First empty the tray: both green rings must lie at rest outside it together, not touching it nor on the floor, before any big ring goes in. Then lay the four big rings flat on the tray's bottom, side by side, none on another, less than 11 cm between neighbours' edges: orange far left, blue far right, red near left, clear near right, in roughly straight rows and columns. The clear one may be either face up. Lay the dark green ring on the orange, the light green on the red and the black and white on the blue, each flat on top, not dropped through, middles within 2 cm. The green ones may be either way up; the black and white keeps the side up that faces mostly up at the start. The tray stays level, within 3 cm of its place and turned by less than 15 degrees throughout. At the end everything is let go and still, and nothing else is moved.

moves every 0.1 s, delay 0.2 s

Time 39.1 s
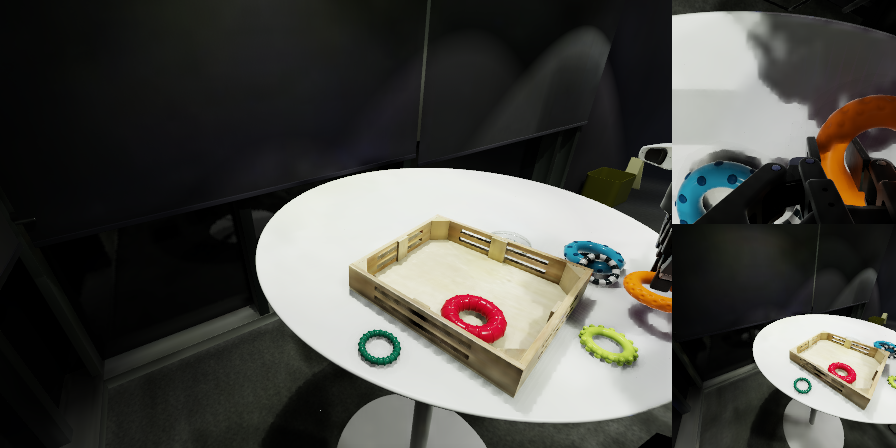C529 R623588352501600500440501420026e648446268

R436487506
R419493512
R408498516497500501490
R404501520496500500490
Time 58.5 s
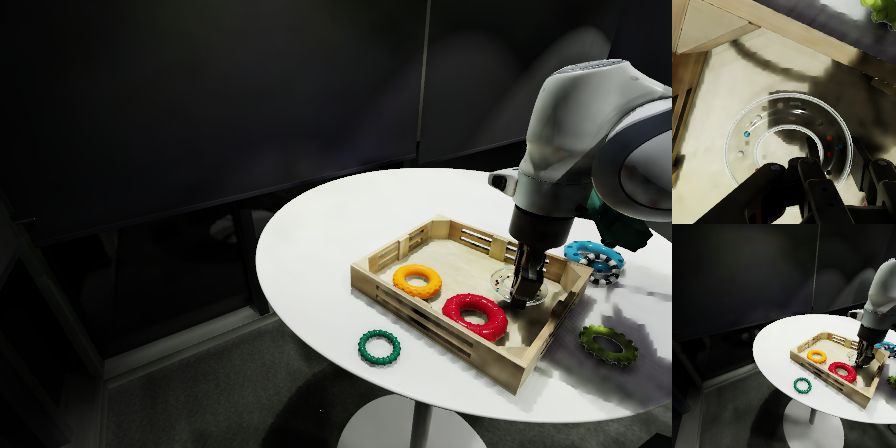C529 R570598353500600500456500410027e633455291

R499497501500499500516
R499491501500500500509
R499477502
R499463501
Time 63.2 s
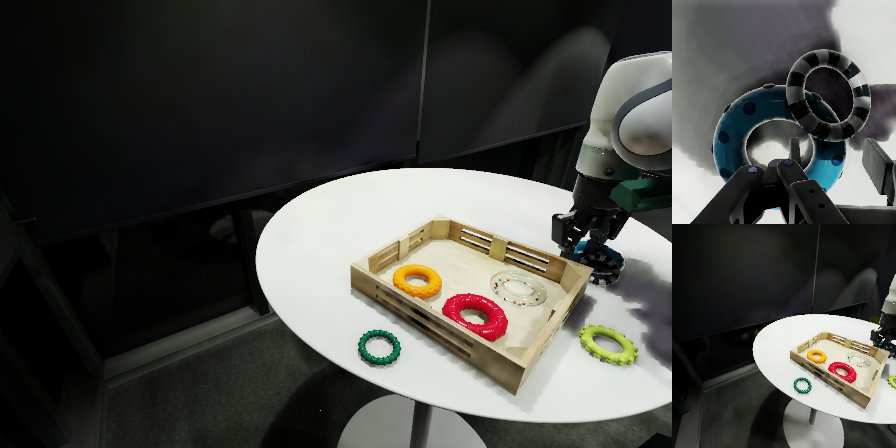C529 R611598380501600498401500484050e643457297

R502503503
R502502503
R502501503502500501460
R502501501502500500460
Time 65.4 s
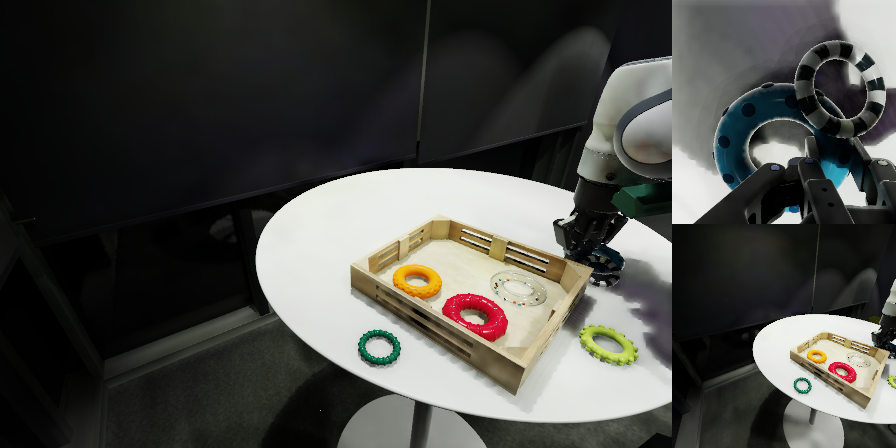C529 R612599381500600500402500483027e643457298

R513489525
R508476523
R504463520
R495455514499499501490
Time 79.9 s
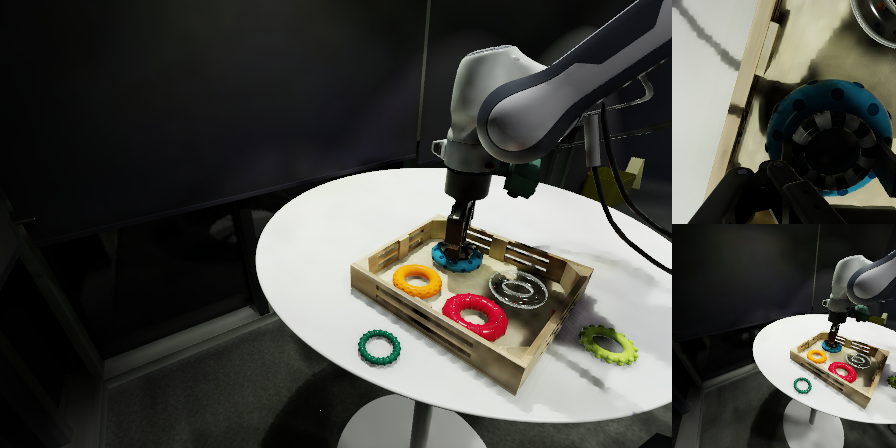C529 R554594385500600499449499414060e626470309

R502498498
R502498498
R502498498
R502498498
R502498498
R502498498
R502498498
R502499498500500500516
R502500498500500500516
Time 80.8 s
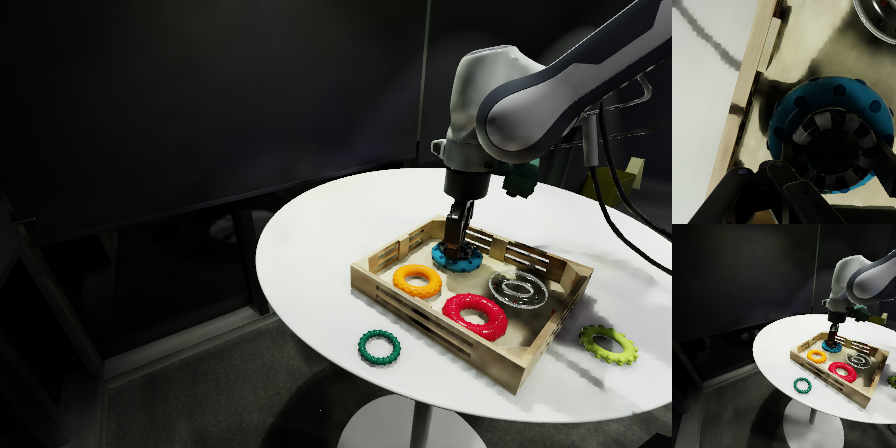C529 R554594386500600500449500414060e626471309

R502495497500500500516
R502490497500500500510
R505480493
R508472489
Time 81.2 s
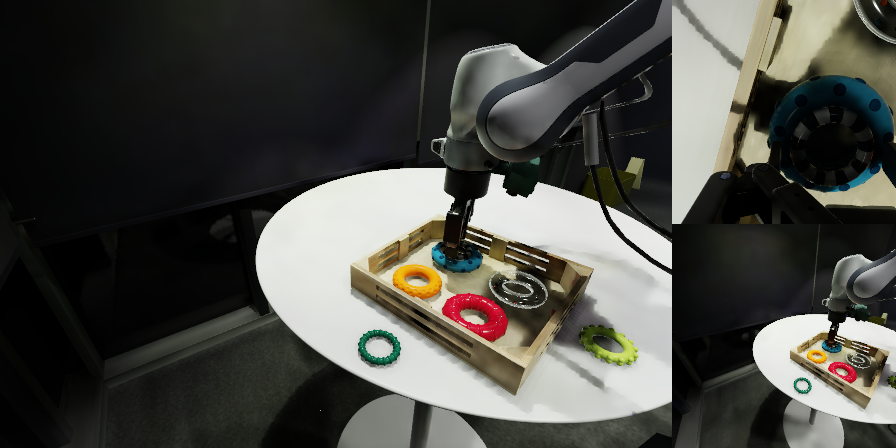C529 R554593386500600500449500414076e626470309

R517471474499500500509
R525473460498500500509
R537481441498500500506
R547488428
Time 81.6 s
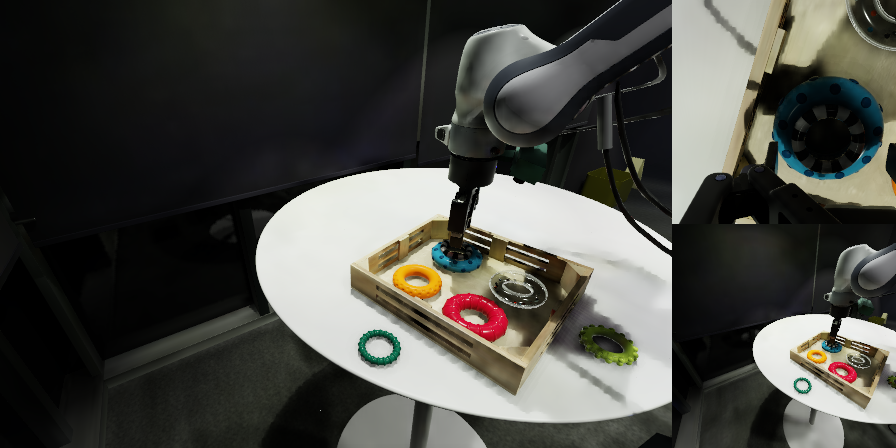C529 R556586384500600502449502414082e628466304

R553494421
R556497417
R556498418
R556498421501498503500
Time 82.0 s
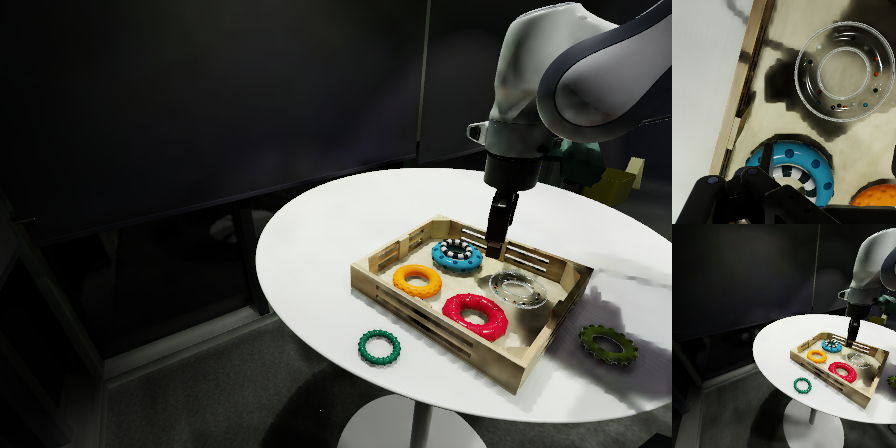C529 R567583367502600500448501414085e634456291

R551497429501498503500
R547497437502498502500
R538496450502498502500
R530496460502498502500
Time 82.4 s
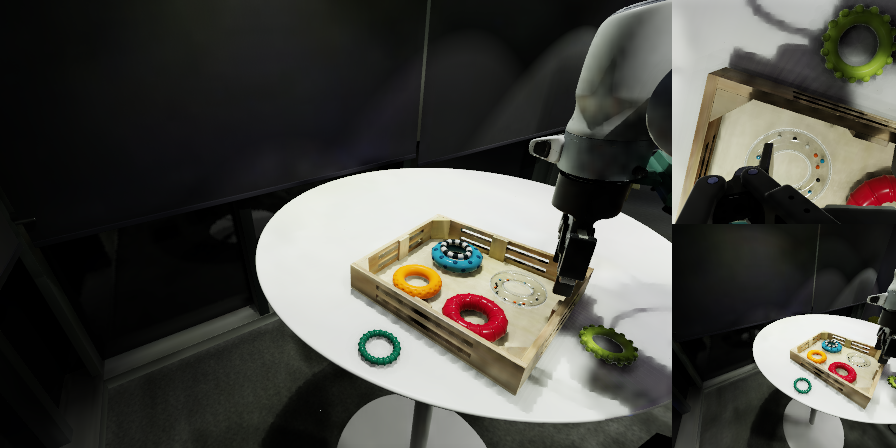C529 R581584344501600498448499415085e640448273

R520496472502498502500
R512496481502498502500
R504497490502497503500
R499498495502497503500
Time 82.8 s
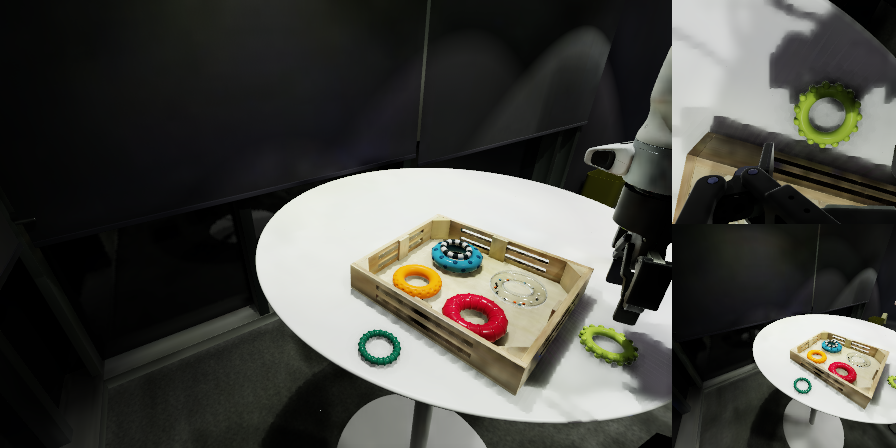C529 R591584332502600498447500415085e645445259

R496499499501497503500
R495499500501497503500
R494499501500498502500
R494499501500498502500
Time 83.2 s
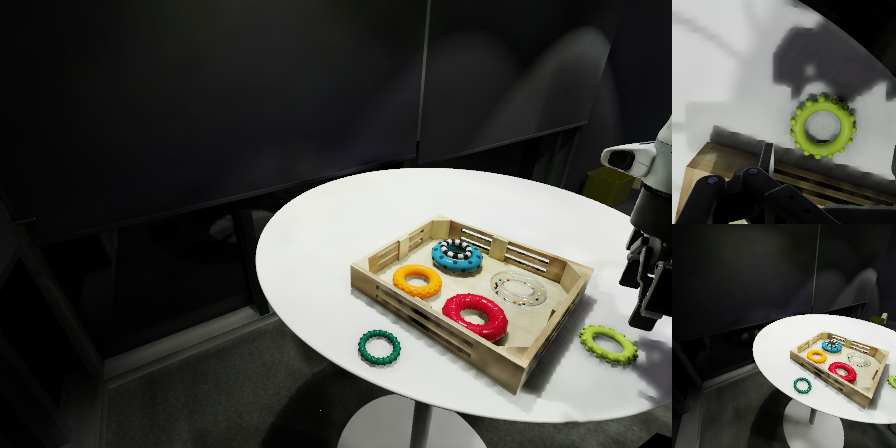C529 R593583330502600500448501415085e646445254

R495499501
R496499501
R498500501
hold
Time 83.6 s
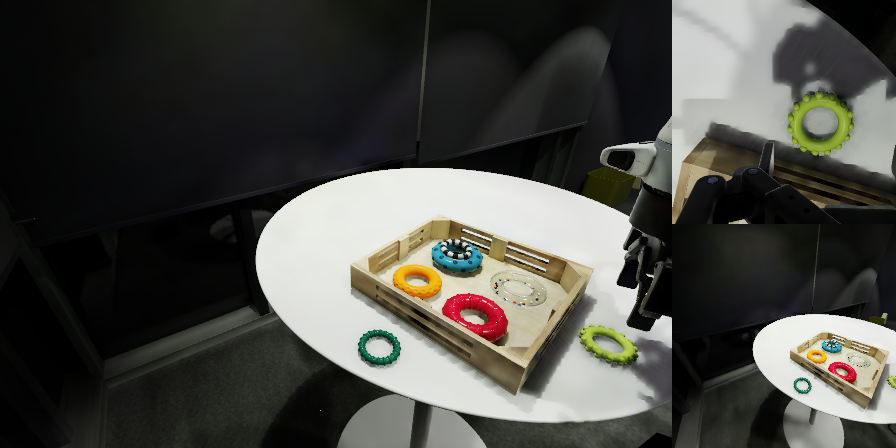C529 R592583330500600500449500414085e646445254

hold
hold
hold
hold
hold
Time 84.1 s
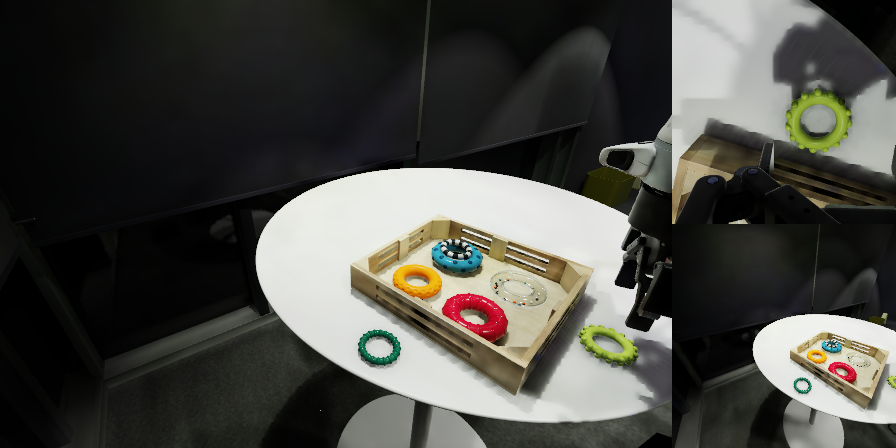C529 R592583330500600500449500414085e646445254

hold
hold
hold
R499506500
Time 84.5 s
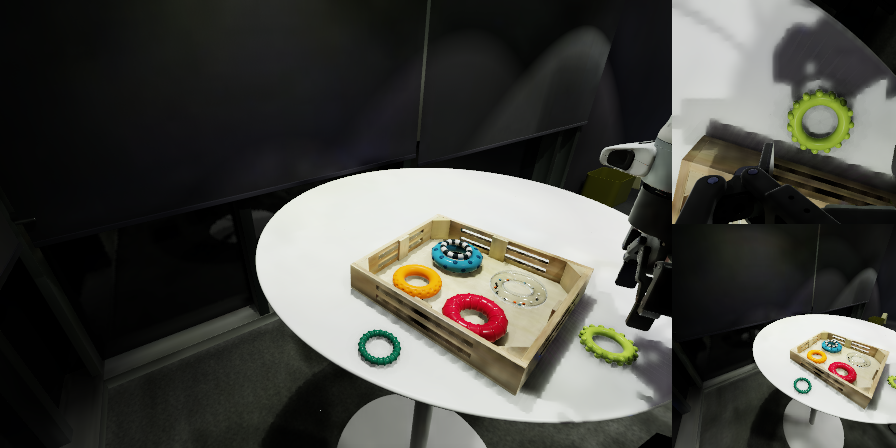C529 R592583331500600500449500414085e646445255

R499511501
R499525500
R500539500
R501544499
R501545498
R500537498
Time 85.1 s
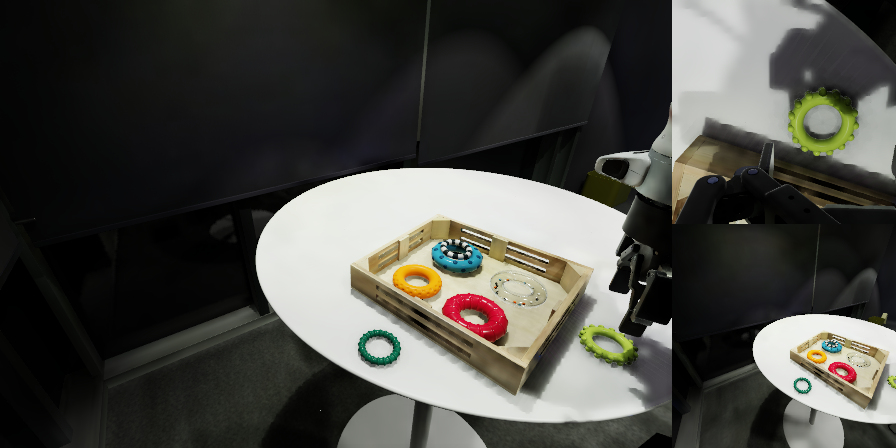C529 R591588331499600501450500413085e644446259

R499530498
R499521498
R499516499
R499510499
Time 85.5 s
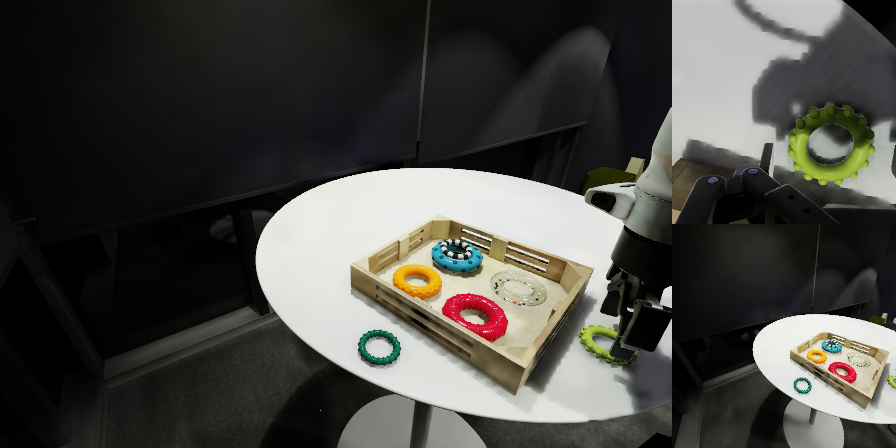C529 R592598331499600500451500413085e641447270

R499507500
R500505500
R500504501
R500504501
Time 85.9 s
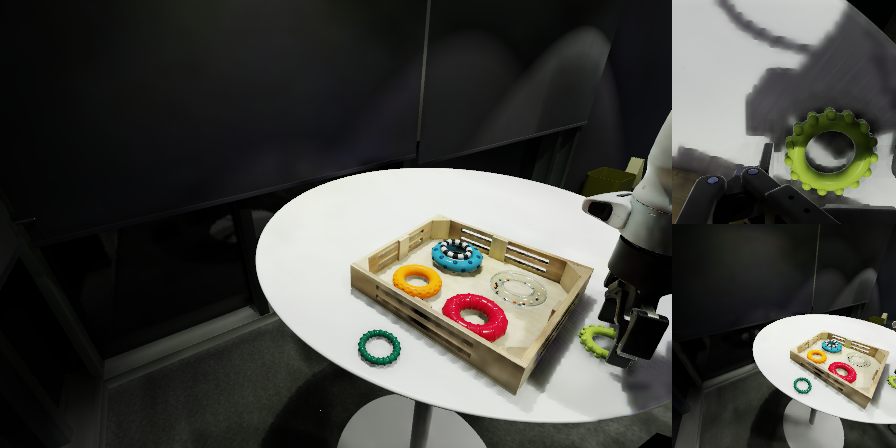C529 R592600330499600500451499413085e641448273

R500504501
R500504500500501500460
R500502501500501500460
R500501501500500500460
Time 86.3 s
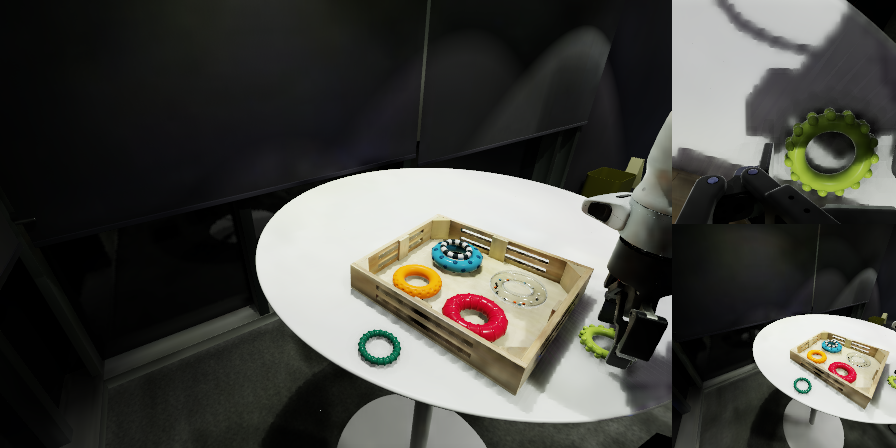C529 R592600330500600500450500413083e641448273

R500500501500500500460
R500500500500500500460
R500500500500500500460
R500494499500500500460
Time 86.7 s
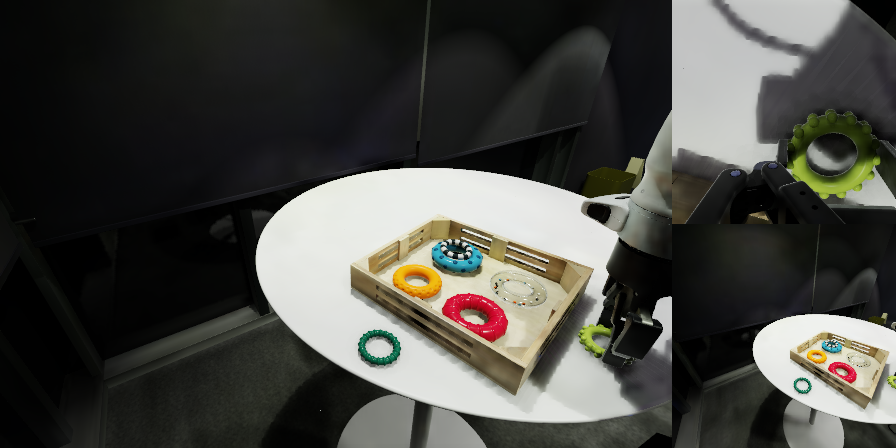C529 R592601331500600500450500414066e640448274

R499489499
R499473499
R500457498
R501445497
R501438495
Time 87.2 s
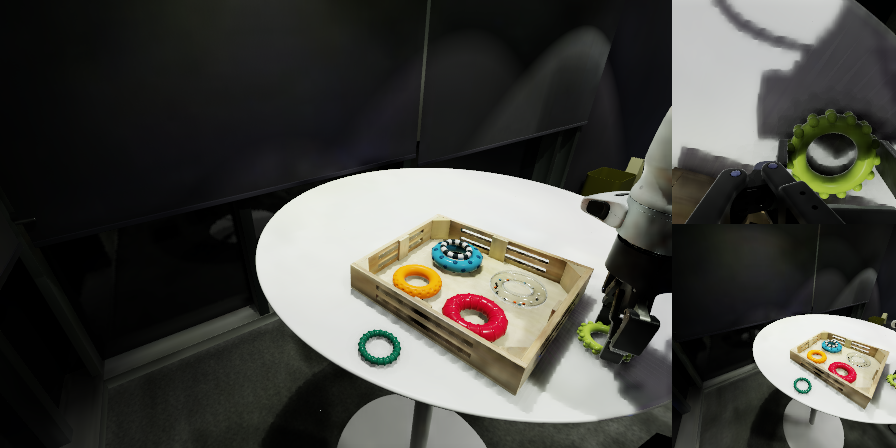C529 R591599332499600500448499415066e641447272

R495446494501496500490
R488456495500496500490
R471472499499494500490
R456484503498492500490
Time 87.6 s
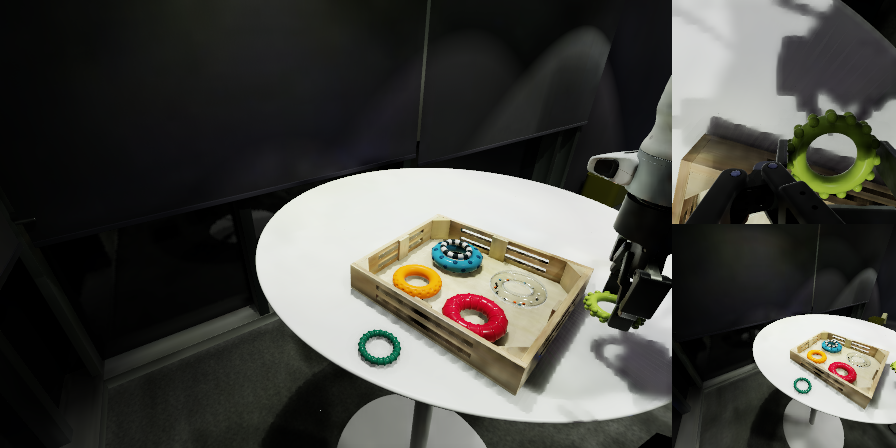C529 R590585333500600501448501415066e644446260

R437493509497491500490
R423499514497490500490
R419505516496490499490
R420510517496491499490
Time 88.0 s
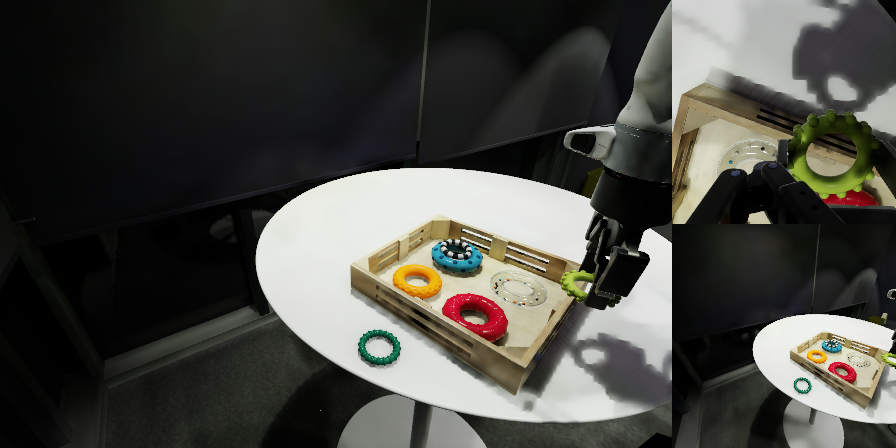C529 R579579336499600504454503411066e643446261

R432517514495493499490
R442521511496494499490
R459524506496496499490
R470524503497497498490
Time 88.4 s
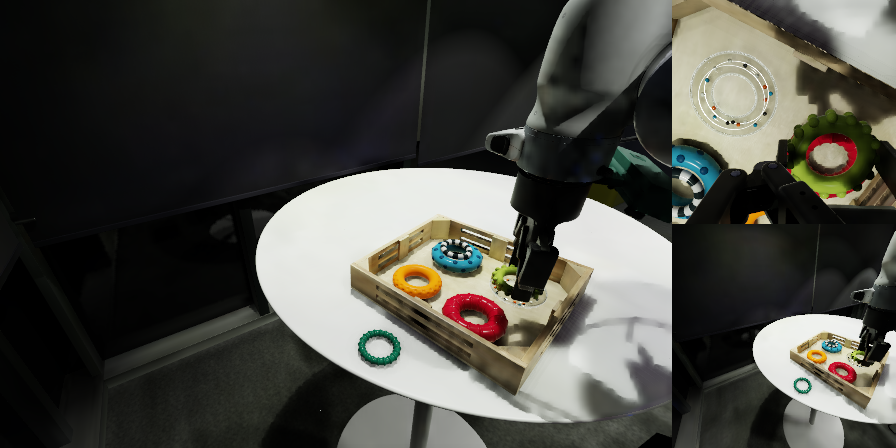C529 R558581342499600503462502407066e636450277

R482520500498498499490
R488517499
R492512498
R494509498
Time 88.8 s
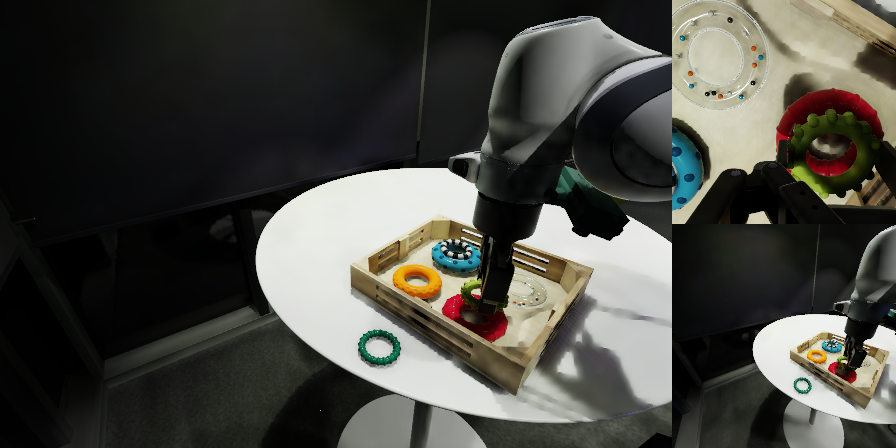C529 R551589343499600500465500406066e630455288

R494505497
R495503497
R495500497
R495498497
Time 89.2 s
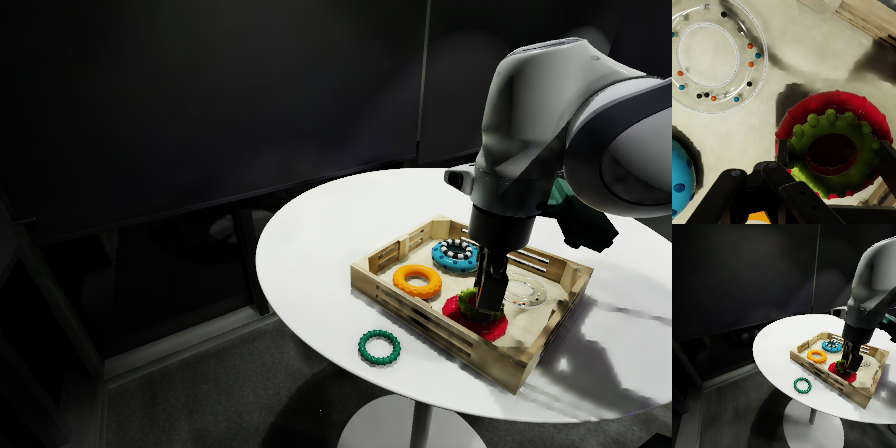C529 R550592344500600500465500406066e629456290

R495497497
R495497497
R496497497
R498498498
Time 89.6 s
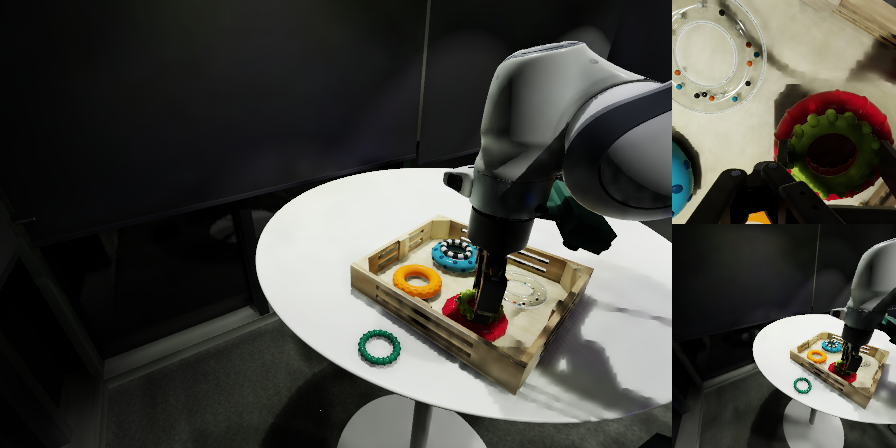C529 R550593344500600500465500406066e629457291

hold
hold
R501498500
R501498500
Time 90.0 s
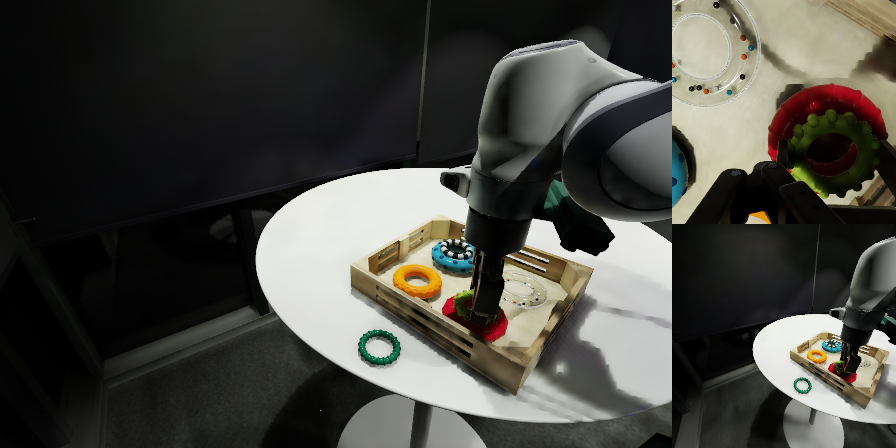C529 R549592343499600501465500406066e628457290

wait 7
R501500499
R501501498
R502501498
R502501498499500499516
R502502498499500499516
R501496498499500499516
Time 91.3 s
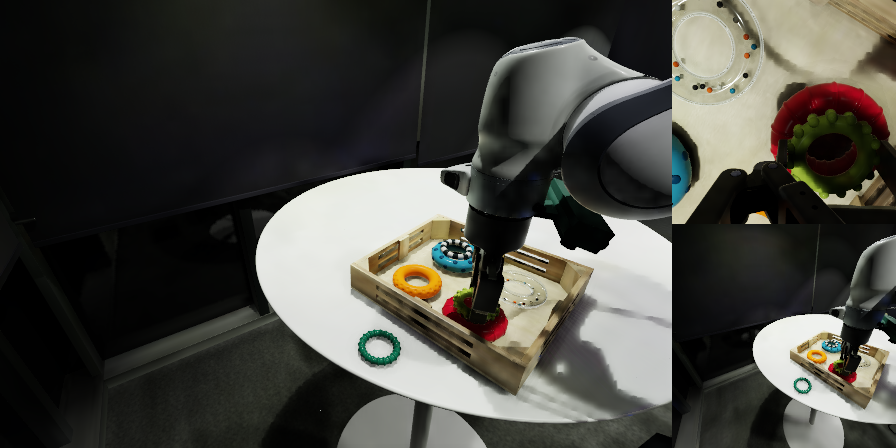C529 R548592343499600501465500406066e628456290

R500490499499500500510
R499478499
R498468500
R490468498500495500500
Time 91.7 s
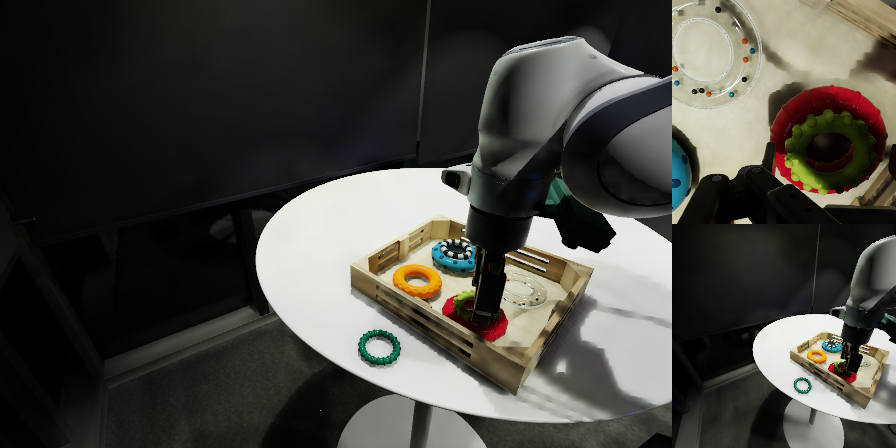C529 R549591343500600500464500407082e629456289

R483473496500491500500
R467484492500485500500
R454494489499480500500
R439501486499475500500
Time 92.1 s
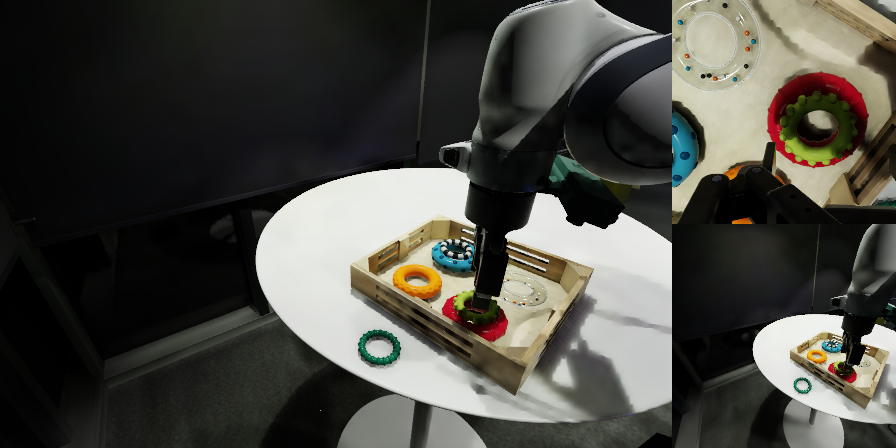C529 R546583342500600501467501405082e630454286

R428506486499472499500
R427510489499472499500
R430512492499474499500
R441512497498478500500
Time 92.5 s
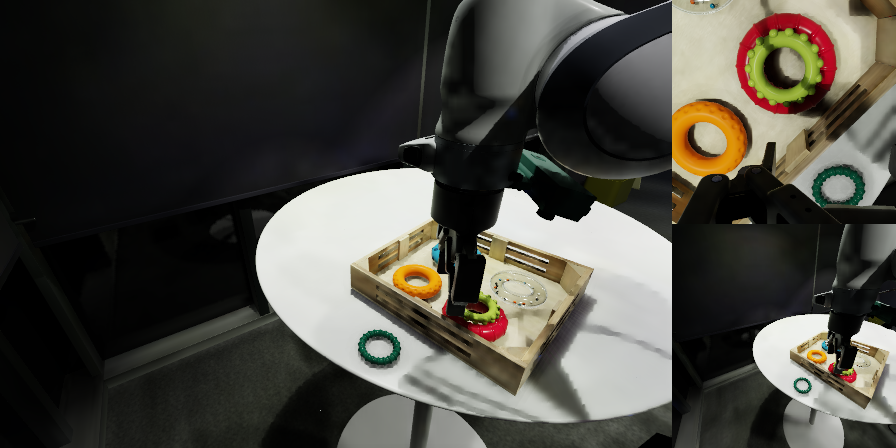C529 R532580335500600501489501401082e625456287

R450511500498481500500
R463509504499486500500
R472508506500489500500
R481506507500493500500
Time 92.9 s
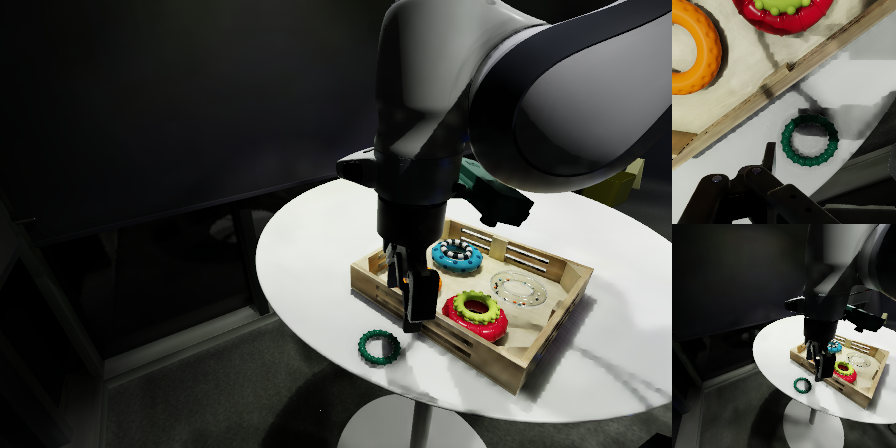C529 R516581331500600500509500400082e617462292

R487505507500495500500
R491505507500497499500
R493505507500497499500
R494505506
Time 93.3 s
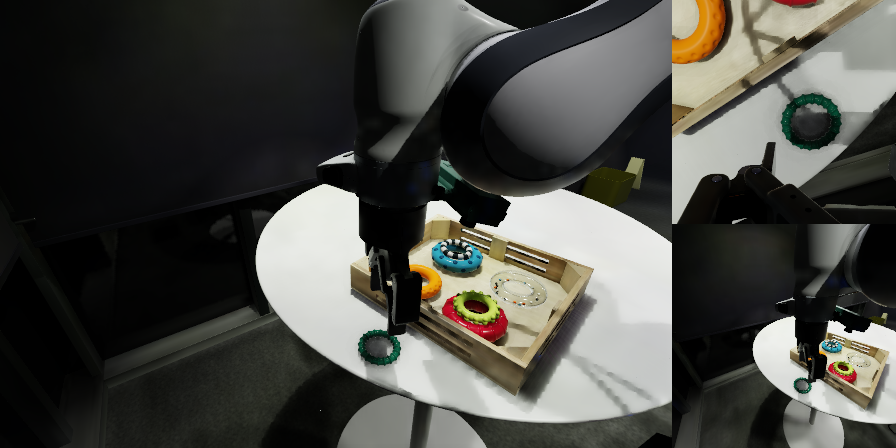C529 R512582331499600500514500401082e614465294

R494505506
R494505505
R496504504
R497502502
